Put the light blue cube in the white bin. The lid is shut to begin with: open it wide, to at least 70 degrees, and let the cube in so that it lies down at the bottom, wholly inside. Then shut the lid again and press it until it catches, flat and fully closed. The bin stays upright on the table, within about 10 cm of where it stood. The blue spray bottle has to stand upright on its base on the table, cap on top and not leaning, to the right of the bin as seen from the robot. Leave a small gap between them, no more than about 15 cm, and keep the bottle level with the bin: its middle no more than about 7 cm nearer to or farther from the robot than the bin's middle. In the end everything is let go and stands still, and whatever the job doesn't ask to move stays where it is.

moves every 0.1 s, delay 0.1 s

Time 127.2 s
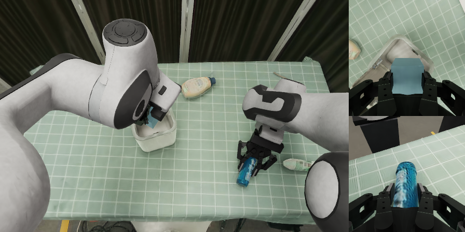C568 R562713285470569434409500542039e569576252 L482659318502600501448502415042e438553214

R499511498502500499462 L497503512499501502490
R499496499502500499462 L497503511
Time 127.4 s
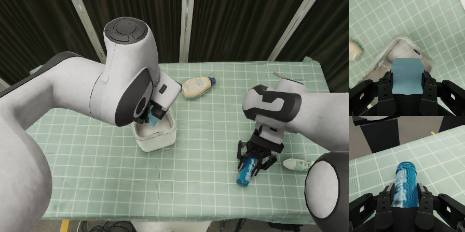C568 R562713285470569434409500542038e569576252 L482659319502600500447502415042e439554215

R498480500 L497504510
R495461502 L496504510
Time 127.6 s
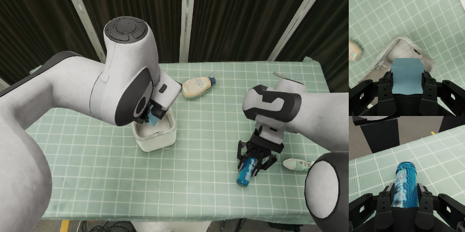C568 R562713285470569435409500542038e569576252 L482659319502600500447502415042e439554215

R493444503 L496504510
R493445503 L496504510
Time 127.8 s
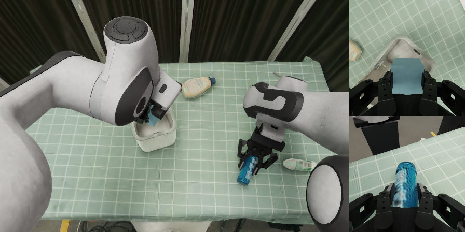C568 R562709286470569435409499542038e568574250 L482659319502600500447502415042e439554215

R494454502 L497504510
R496473499 L497504510
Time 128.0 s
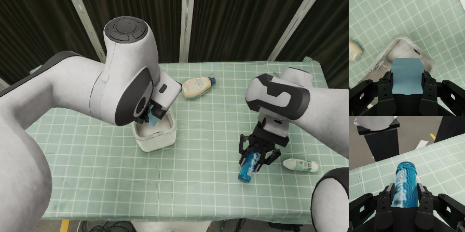C568 R561700288470570435409498541038e567570246 L482659319502600500447501415042e439554215

R497489496500502498490 L497504510
R498499494499502498490 L497504509
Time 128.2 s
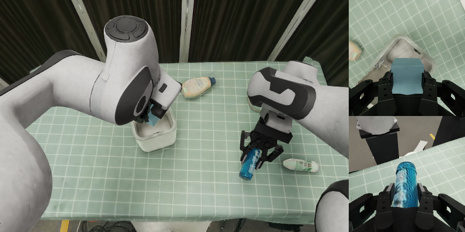C568 R561695289470571436409497540038e566568243 L482659319502600500447501415042e439554216

R498503493498502498490 L497504508
R499503493498502498490 L498503507
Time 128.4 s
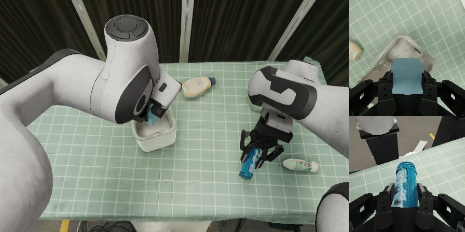C568 R560694289470571436409497540038e566567242 L482659320501600500446501416042e439554217

R499503495499502498490 L500502505
R499502495499502497490 L501501503
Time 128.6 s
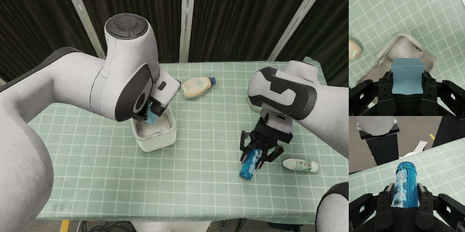C568 R560694288470571436409497540038e566567242 L481660321501600500446500416042e439554218

R499502496499502497490
R499502496499502497490
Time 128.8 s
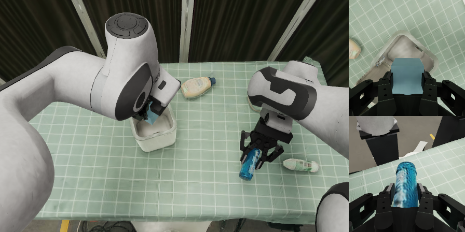C568 R560694288470571436409497540038e566567242 L481660321501600500446500416042e439554218

R499502496499502497490
R499502496499502497490
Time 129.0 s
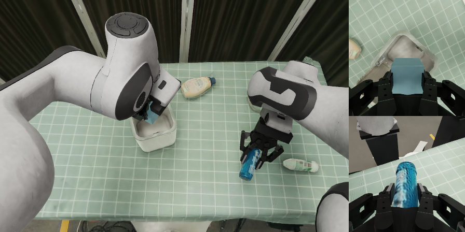C568 R560694288470571436409497540038e566567242 L481660322501600500446500416042e439554218

R499502496499502497490
R499502496499502498490
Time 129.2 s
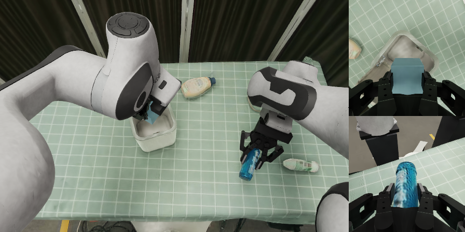C568 R560694288470571436409498541038e566567243 L481660322501600500446500416042e439554218

R500502497
R500501498
